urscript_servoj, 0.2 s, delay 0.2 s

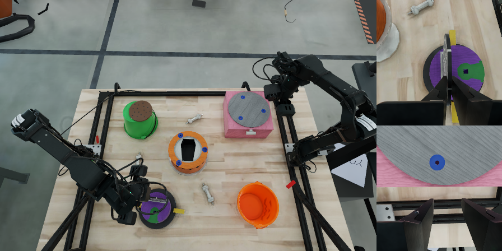R joints -67 81 66 -75 -1 -66, 213 -368 155, 0 3 -100, 100 -3 0, 31. L joints -36 80 60 -43 -14 -25, -165 166 159, -7 -49 -87, -99 15 -1, 4. Camera -254 5 919, 44 1 -90, -1 -100 -2
servoj([-1.1631, 1.4219, 1.1526, -1.3011, -0.0218, -1.1450]) # right
rq_move(156) # right
servoj([-0.6264, 1.4031, 1.0492, -0.7456, -0.2436, -0.4299]) # left
rq_move(243) # left

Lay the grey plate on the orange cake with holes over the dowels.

rq_move(159) # right
servoj([-0.6262, 1.4079, 1.0258, -0.7176, -0.2418, -0.4363]) # left
rq_move(255) # left
